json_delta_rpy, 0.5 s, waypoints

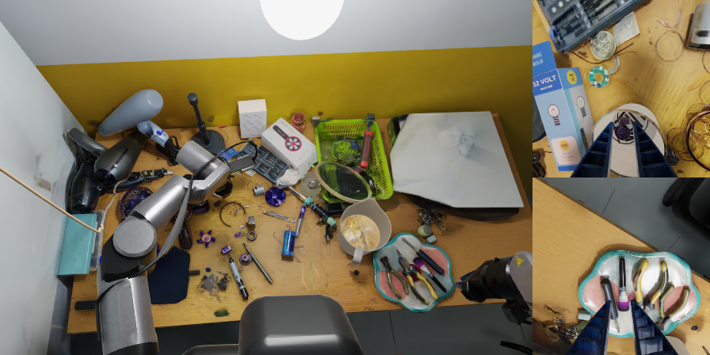R 234 -508 116, 12 8 -99, -56 83 0, 20. L 570 127 38, 30 -8 -95, -87 -43 -24, 19. Camera 73 17 1111, 43 -2 -90, -3 -100 1

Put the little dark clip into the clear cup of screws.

{"right": {"position": {"x": -0.4, "y": -0.3, "z": -0.3}, "rotation": {"roll": -0.2, "pitch": 0.4, "yaw": -0.1}, "grip": 0.19}, "left": {"position": {"x": -6.3, "y": 1.5, "z": 18.1}, "grip": 0.23}}
